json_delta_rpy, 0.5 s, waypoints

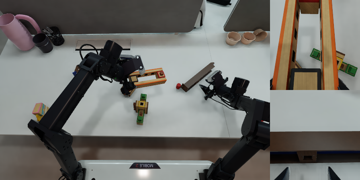R 459 -337 49, 69 55 -48, 63 -77 2, 49. L 371 44 242, 20 -52 -83, -96 -26 -7, 67. Camera 2 7 865, 46 4 -89, 1 -100 -4

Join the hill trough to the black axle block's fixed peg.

{"right": {"position": {"x": -4.2, "y": 0.8, "z": -6.9}, "rotation": {"roll": 0.4, "pitch": 1.4, "yaw": 0.1}, "grip": 0.56}, "left": {"position": {"x": 0.1, "y": 0.0, "z": -0.2}, "grip": 0.30}}
